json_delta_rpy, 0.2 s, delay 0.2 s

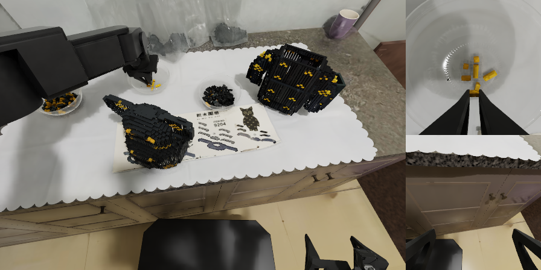R 219 -285 -1, 85 -12 -52, -3 -98 17, 99. L 701 223 40, 13 -1 -99, 0 -100 1, 11. Base. Camera 218 26 502, 50 0 -87, 2 -100 1

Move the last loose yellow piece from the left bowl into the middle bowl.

{"left": {"position": {"x": 0.9, "y": -3.4, "z": -0.4}, "rotation": {"roll": -0.1, "pitch": 0.0, "yaw": -0.2}, "grip": 0.08}}
